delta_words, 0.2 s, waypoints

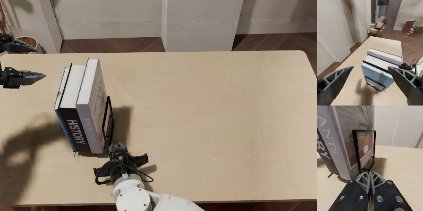R -128 782 459, -30 31 90, 95 1 32, 0. L -293 518 523, 78 52 36, 41 1 -91, 83. Camera 831, 0 79 61, 100 0 0

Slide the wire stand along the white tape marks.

R left 7 up 3 away 1 tipaway 1 L right 0 tipaway 0 open 1
